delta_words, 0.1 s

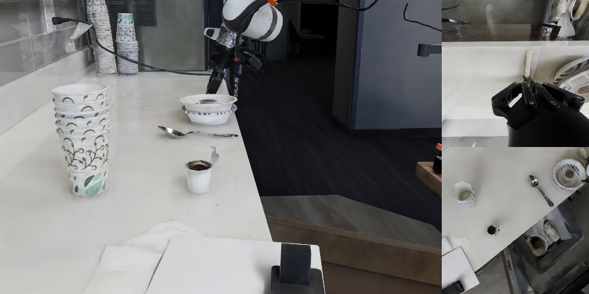R -40 298 1310, -37 93 -1, 3 0 -100, 10. Camera 324, 0 32 95, 100 0 0

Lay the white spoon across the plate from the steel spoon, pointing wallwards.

R right 0 close 7
